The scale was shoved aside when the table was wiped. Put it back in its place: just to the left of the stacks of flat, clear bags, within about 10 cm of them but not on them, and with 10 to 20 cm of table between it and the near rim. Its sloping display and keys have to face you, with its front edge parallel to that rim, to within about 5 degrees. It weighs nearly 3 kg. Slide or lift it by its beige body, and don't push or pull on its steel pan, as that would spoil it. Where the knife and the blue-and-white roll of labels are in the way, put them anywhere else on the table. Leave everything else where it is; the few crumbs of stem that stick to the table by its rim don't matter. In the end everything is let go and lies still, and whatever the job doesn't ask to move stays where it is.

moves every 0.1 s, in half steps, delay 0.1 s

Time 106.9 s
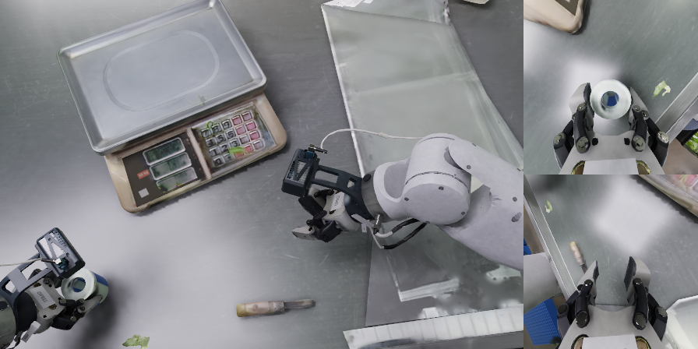C567 R515678299436576499533529590047e620638257 L428686275546578542568500426059e383637174

L493506495
L496506498
L496510500
L496514498
L498514496
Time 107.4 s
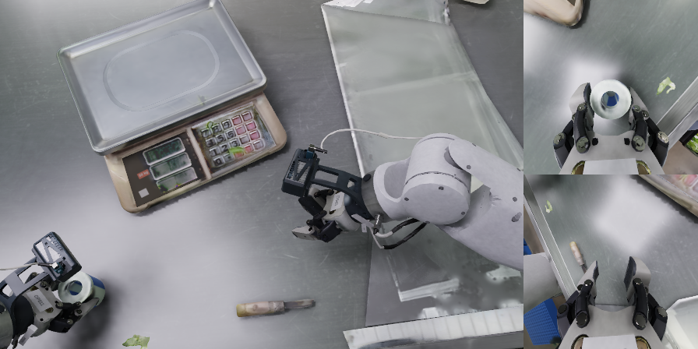C567 R515678299436576499533529590047e620638257 L426688275546578543568500427059e384638172

L500512498
L500506498
hold
hold
hold
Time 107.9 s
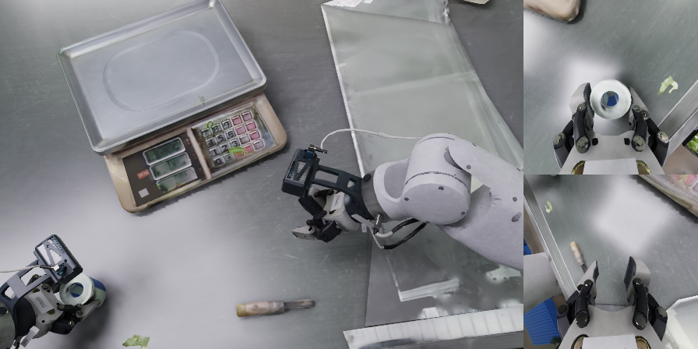C567 R515678299436576499533529590047e620638257 L426689274546578542568500427059e384638172

R501502510496504502460 L498500500500502500528
R501504522494510503460 L498498500500502500528
R502506536491516505465 L491472493500500500522
R501504544489520507485 L485448486500500500505
R503506545489520507500 L479434494500496498500
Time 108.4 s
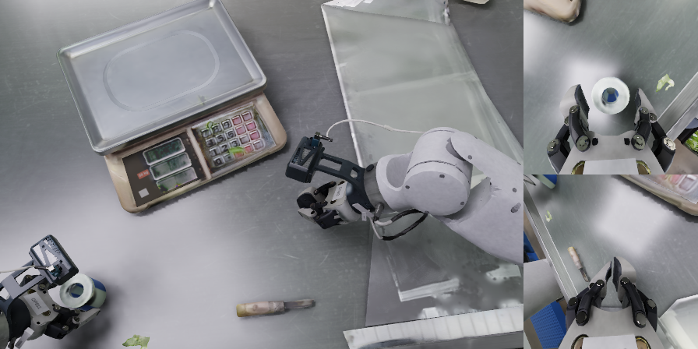C567 R516679307433574502542537583000e619639258 L425683273547578542568498427086e384637171

R502504536491516505500 L476432499498494496500
R500504532491514505500 L472432501496492496500
R502504538489518507500 L469450525493484489500
R503506547487522507500 L468466549490474483500
R502508551487522507500 L471484559486472480500
